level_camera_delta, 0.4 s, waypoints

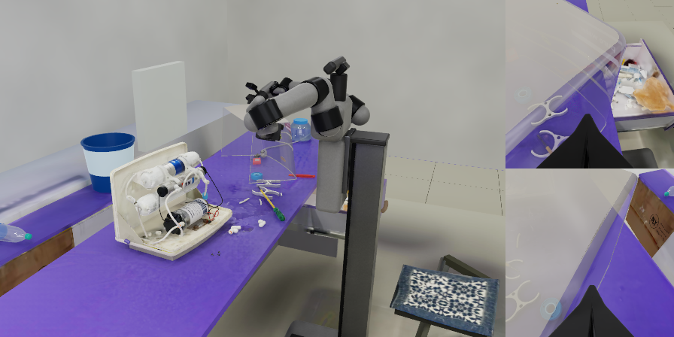R -29 533 2249, -62 52 -59, -69 0 72, 0. L 100 537 1862, 45 43 78, 87 -2 -48, 0. Camera 833, 0 34 94, 100 0 0

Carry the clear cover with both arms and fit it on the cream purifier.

R498496488498495501500 L495490505503499502500
